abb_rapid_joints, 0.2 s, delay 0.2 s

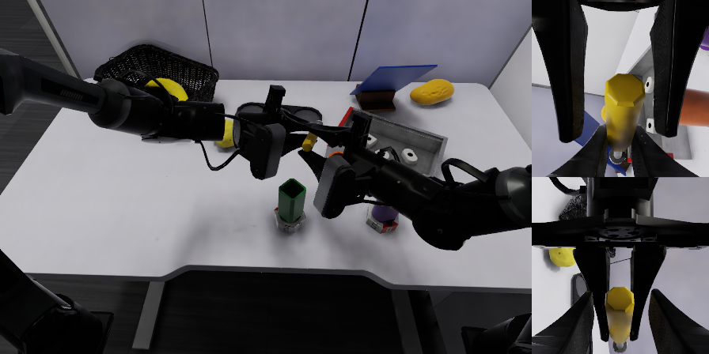R joints 47 89 -20 -2 -59 -70, 263 -33 190, 68 73 -10, 31 -15 94, 39. L joints -27 100 -46 67 -53 40, 297 -35 177, 27 -93 -25, -30 17 -94, 16. Camera -93 16 536, 63 4 -77, 5 -100 -1
T_ROB_R: MoveAbsJ [47.0,89.1,-19.6,-1.6,-58.6,-70.5], vmax, fine, tool0;
T_ROB_R: g_MoveTo 38.6;
T_ROB_L: MoveAbsJ [-26.8,99.8,-46.3,67.3,-53.3,39.9], vmax, fine, tool0;
T_ROB_L: g_MoveTo 15.6;

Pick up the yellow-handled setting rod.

T_ROB_R: MoveAbsJ [47.0,89.1,-19.6,-1.8,-58.4,-70.4], vmax, fine, tool0;
T_ROB_R: g_MoveTo 33.5;
T_ROB_L: g_MoveTo 0.0;
